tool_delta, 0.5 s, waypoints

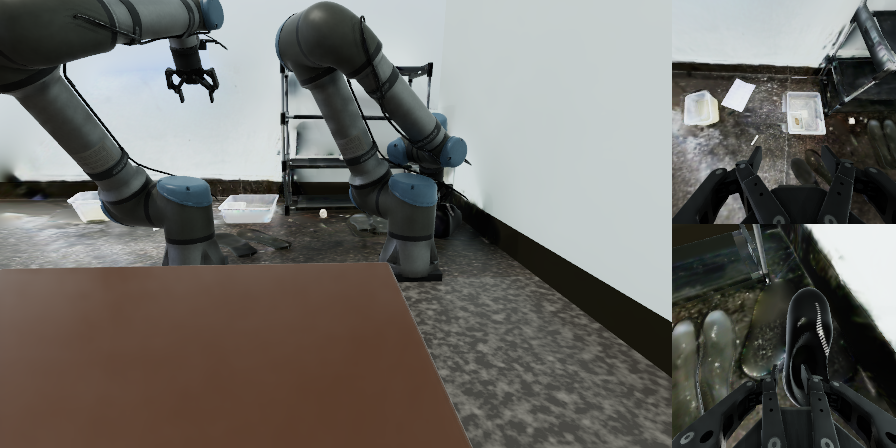R 320 299 1198, 15 90 42, 94 0 -33, 38. L -441 -38 1225, -3 88 47, 100 0 7, 88. Camera 392, 0 29 96, 100 0 0

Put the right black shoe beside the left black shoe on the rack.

R494499530500500500499
